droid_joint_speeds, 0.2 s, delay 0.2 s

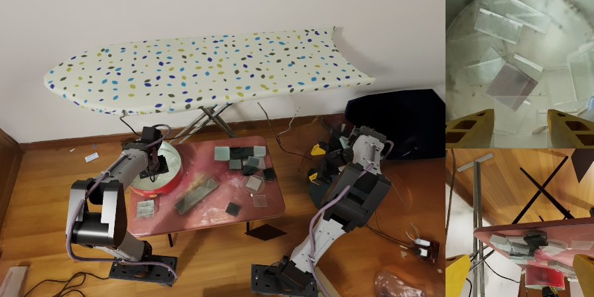R joints -29 118 100 -74 -31 67, 381 -343 114, 22 47 -86, -97 15 -17, 94. L joints 1 90 56 -39 -8 -21, 327 261 71, 29 16 -94, 41 -91 -3, 46. Camera -98 -18 868, 57 3 -82, 8 -100 2

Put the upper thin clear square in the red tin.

[0.00, 0.00, 0.00, 0.00, 0.00, 0.00, 0.00, 0.03, 0.09, -0.09, 0.19, 0.03, 0.04, 0.55]
